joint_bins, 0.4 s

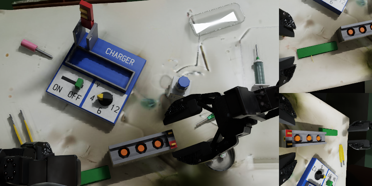R joints -63 -63 105 -94 -35 -20 44, 298 -125 62, -19 80 -57, 97 24 0, 59. L joints -27 54 -72 -153 -20 86 -53, 225 122 70, 9 -25 -96, -100 -2 -9, 43. Camera 139 7 857, 31 -8 -95, -2 -100 8

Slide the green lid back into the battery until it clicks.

128 128 128 128 128 128 128 186 176 122 173 132 129 117 132 137
